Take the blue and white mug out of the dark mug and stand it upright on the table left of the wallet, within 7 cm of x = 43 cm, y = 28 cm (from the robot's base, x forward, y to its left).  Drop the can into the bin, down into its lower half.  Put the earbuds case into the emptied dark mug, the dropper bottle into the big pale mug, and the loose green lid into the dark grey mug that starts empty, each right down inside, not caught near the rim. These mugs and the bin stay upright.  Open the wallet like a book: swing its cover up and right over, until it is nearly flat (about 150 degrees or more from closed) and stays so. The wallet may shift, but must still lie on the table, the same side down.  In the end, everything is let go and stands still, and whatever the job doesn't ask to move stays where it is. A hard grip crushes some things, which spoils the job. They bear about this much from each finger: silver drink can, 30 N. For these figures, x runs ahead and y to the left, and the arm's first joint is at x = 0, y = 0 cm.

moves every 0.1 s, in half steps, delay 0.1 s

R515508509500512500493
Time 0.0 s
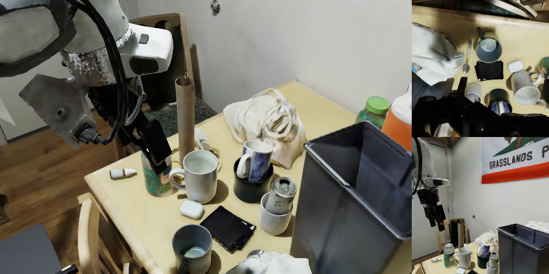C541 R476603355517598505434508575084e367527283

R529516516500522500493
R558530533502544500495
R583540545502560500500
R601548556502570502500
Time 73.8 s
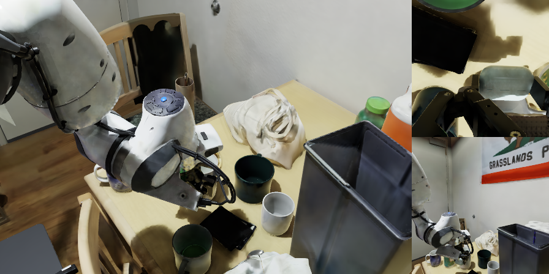C541 R493672398511597523408501540060e437531321

R624416539479526513490
R641454584481528515490
R648490610483528515490
R649532624485528517490
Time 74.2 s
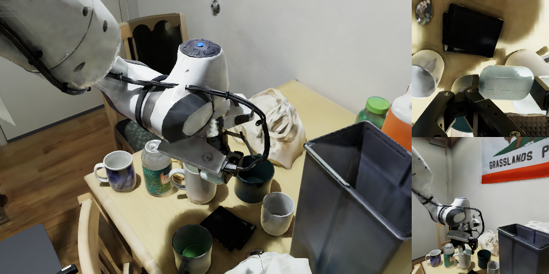C541 R508657400509599508414504551060e435530321

R648560630485528517490
R628582611489522515490
R609592592493516510490
R576578562496510506490
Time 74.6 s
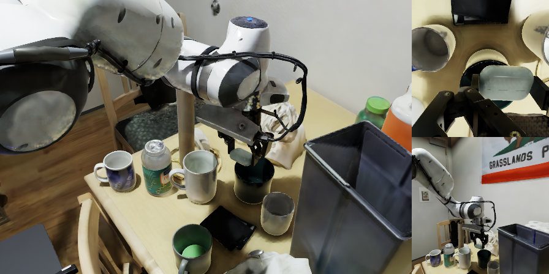C541 R526661415503600499421503561060e450545332

R550554539498506504490
R533532524
R523516517
R519512513
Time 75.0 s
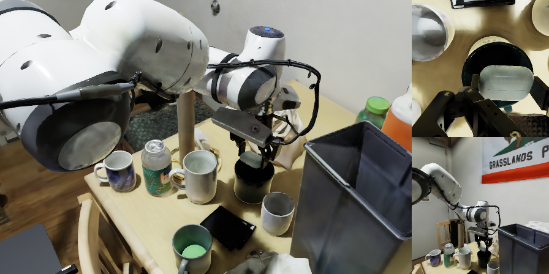C541 R530666419501600499422502563060e456554336

R515514511
R511516509
R508516506
R504510504
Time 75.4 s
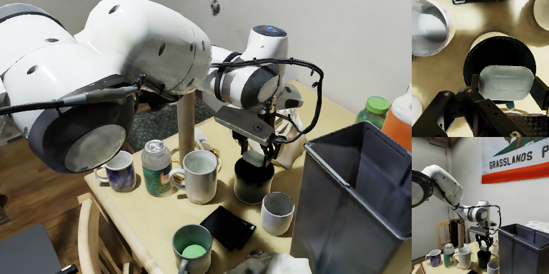C541 R532667420501600498422502563060e457556337

R502504500
hold
R498494498
R498494498
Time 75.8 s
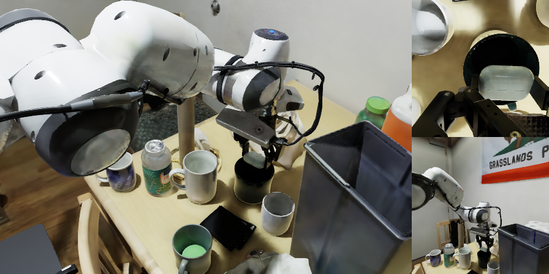C541 R532668421501600498423502563060e458557338

R496496498
R496496496
R496496496
R496496496
R496496496
R496496496
R496496496
R496498496
R496500496
R496500496
R496502498
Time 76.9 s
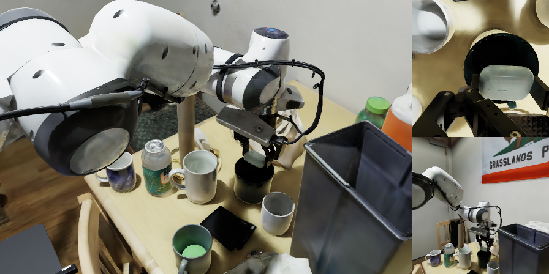C541 R532667420501600498422502563060e457557338

R498500498
hold
hold
hold
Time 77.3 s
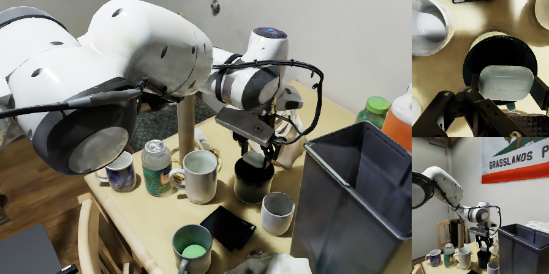C541 R532667420501600498422502563060e457557338

hold
R502518500
R500534502
R500544502
R502552508
R507556512
R509558514
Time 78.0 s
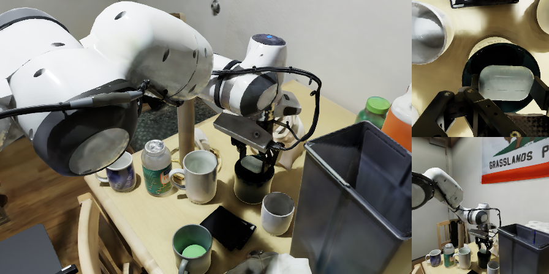C541 R531671419500600497422502563060e458557338

R511558515
R511558515
R511546515
R511532517
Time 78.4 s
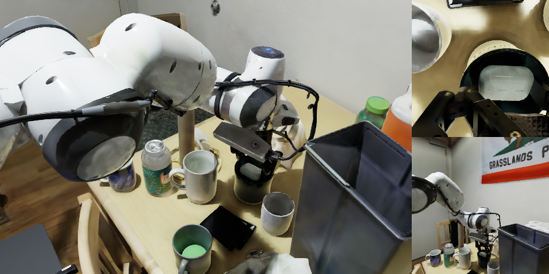C541 R530679418500600497422501563060e459560339

R511520515
R513514517
R513512517502500498514
R513512515502500498507
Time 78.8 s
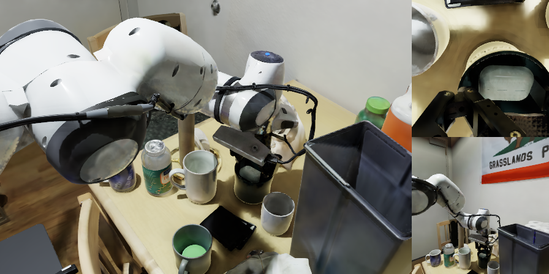C541 R530680418500600498422501563060e460561339

R513512515502500498507
R511510511
R506508508
R504506504
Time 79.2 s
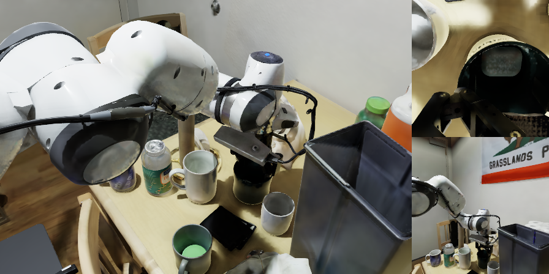C541 R531681420501600498422502563067e460563340

hold
hold
hold
hold
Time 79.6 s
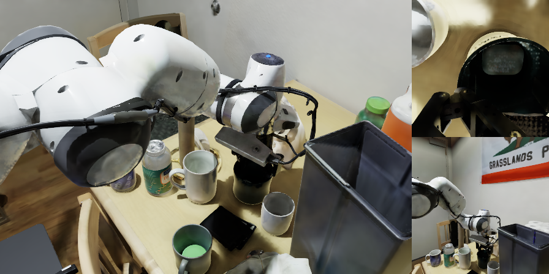C541 R532681421501600499422502563067e460564340

hold
hold
hold
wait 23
R500476500500500500460
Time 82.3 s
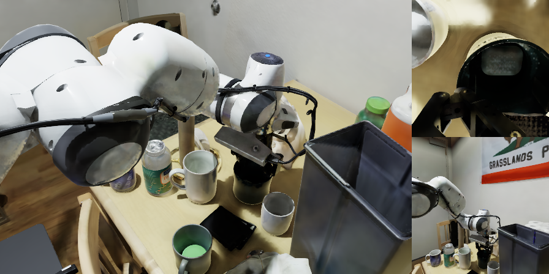C541 R532681420501600498422502563067e460563340

R500452500500500500460
R493424488502500498460
R485404479502502498460
R463412448507508484460
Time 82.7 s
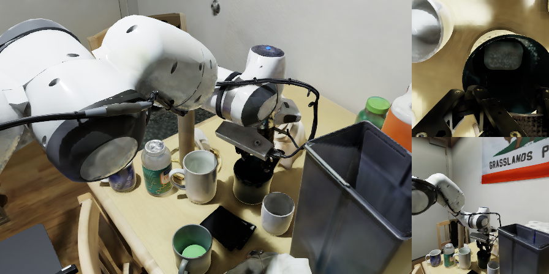C541 R533675420503600498422503563039e458559339

R459438446507508484466
R439454419512514469476
R438474387514518459486
R434486358515520449500
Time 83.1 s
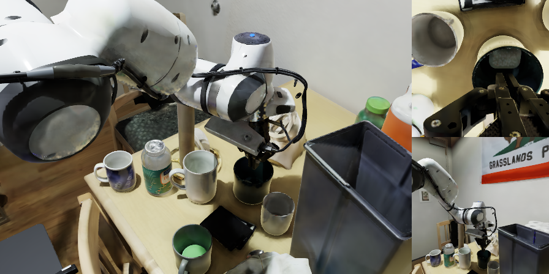C541 R530665413514599502426509566002e451547333

R449510339512516463500
R465528336509510479500
R493556372506504494500
R521580407506502498500
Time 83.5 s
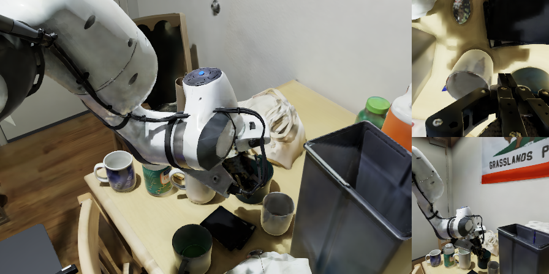C541 R525669386531595504433519572000e442535326

R532588458
R534592496
R527568520
R524544533
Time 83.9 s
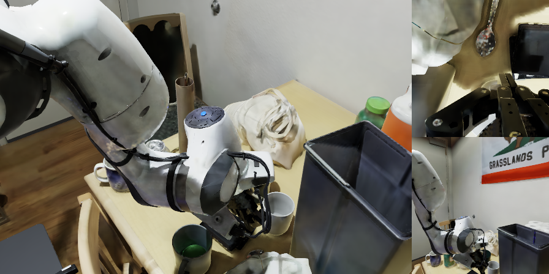C541 R527679377531595504434519573000e445537324

R524522535
R524510531
R522508527
R521508525
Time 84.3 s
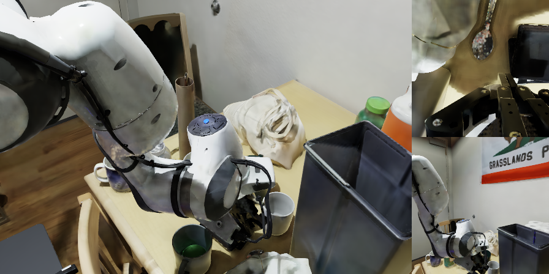C541 R527682378531595505434518573000e447540326

R517510521
R511510515
R506508508
R502504502
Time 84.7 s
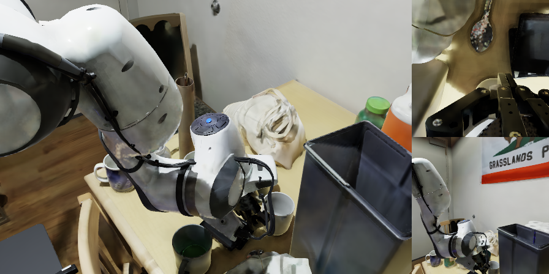C541 R530683381532595506434518573000e449541327

hold
R500496498
R498496498
R498496498
R496496498
R496496498
R496496498
R496496498
R496496498
R496496498
R496496498
R496496498
R496496498
R496498496
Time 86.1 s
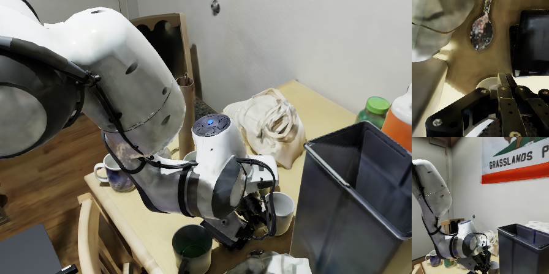C541 R530683381532595506434518573000e449542327

R496500496
R496500496
hold
hold
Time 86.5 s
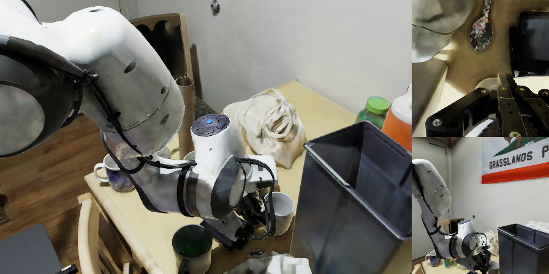C541 R530683381532595506433518572000e449542327

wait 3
R506520500
R510538501
R514556501
R516572507
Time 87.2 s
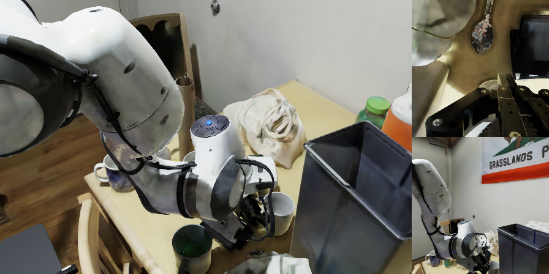C541 R529684380532595505434518573000e449542328

R519568515
R519558521
R516542529502494498500
R510528533502490498500
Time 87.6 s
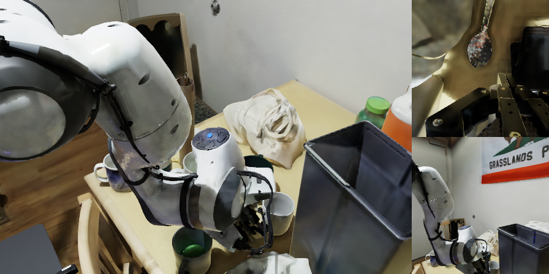C541 R529691380531595505434518573000e452546330

R506518538502484498500
R504516540502478498500
R500516542502470498500
R496516544502466498500
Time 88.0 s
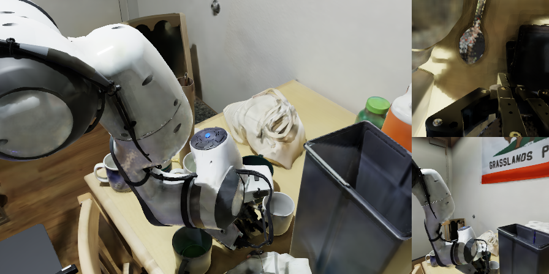C541 R528692383531595507429519568000e452547332

R494518544502464500500
R494520542502464500500
R492520542502466502500
R490520541504466502500
